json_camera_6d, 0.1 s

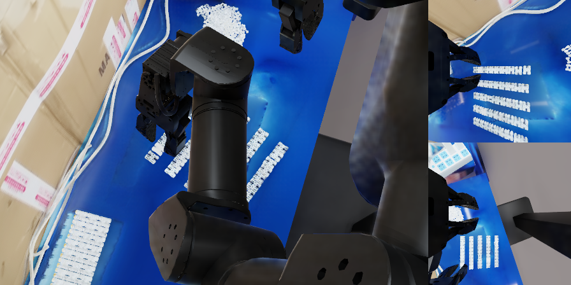R 149 -173 926, 14 39 91, -60 76 -23, 25. L -102 4 1006, -16 48 87, 80 58 -18, 30. Camera 987, 0 -29 -96
{"right": {"position": [0.149, -0.173, 0.926], "rotation": [0.784, 0.518, -0.342, -0.604, 0.764, -0.228], "gripper": 0.025}, "left": {"position": [-0.102, 0.004, 1.006], "rotation": [0.584, -0.662, 0.470, 0.797, 0.578, -0.175], "gripper": 0.030}}

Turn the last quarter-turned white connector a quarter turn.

{"right": {"position": [0.149, -0.174, 0.926], "rotation": [0.784, 0.519, -0.342, -0.605, 0.763, -0.228], "gripper": 0.025}, "left": {"position": [-0.101, 0.002, 0.994], "rotation": [0.585, -0.663, 0.467, 0.796, 0.579, -0.175], "gripper": 0.031}}
